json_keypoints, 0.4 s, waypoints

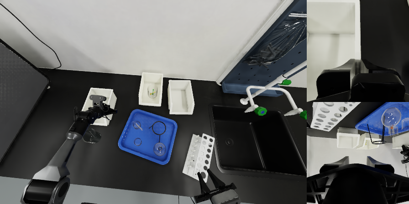R 237 -230 219, 86 29 -42, -32 95 0, 39. L 555 303 115, 66 -3 -75, -2 -100 2, 9. Camera 280 -5 776, 45 2 -89, 7 -100 1
{"right": {"points": [133.4, -265.3, 268.8, 246.3, -258.0, 218.9, 227.3, -202.2, 219.0]}, "left": {"points": [475.6, 306.7, 204.4, 554.8, 288.5, 114.9, 555.3, 317.7, 114.2]}}

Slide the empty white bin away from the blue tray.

{"right": {"points": [133.5, -265.3, 268.7, 246.5, -258.3, 219.0, 227.4, -202.0, 219.0]}, "left": {"points": [474.5, 339.4, 208.3, 554.9, 326.2, 119.7, 555.6, 346.2, 119.6]}}
